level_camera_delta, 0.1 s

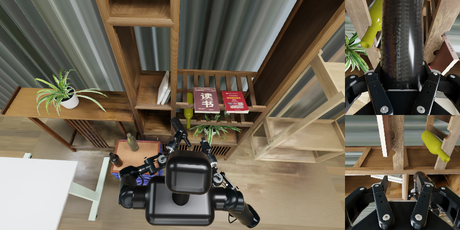R 198 1086 471, -26 2 96, 0 100 -2, 59. L 78 1173 576, 55 4 84, -2 -100 7, 68. Camera 897, 0 85 52, 100 0 0

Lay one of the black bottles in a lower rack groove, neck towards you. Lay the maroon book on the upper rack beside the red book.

R490523473497493499501 L500500500500500500460
